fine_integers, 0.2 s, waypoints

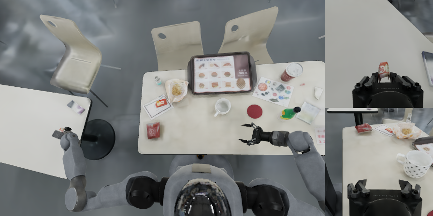R 275 -222 115, 20 76 -62, 97 -26 0, 79. L 268 935 78, 29 68 -68, 91 -42 -3, 29. Camera 145 8 1314, 22 18 -96, 4 -98 -18
27486,-22158,11539,-19258,-14747,-9382,7950,26762,93539,7765,-21316,-13468,-9109,2866

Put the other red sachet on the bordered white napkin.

27499,-22172,11533,-19251,-14753,-9382,8032,30493,87398,8730,-22259,-12521,-9476,2821
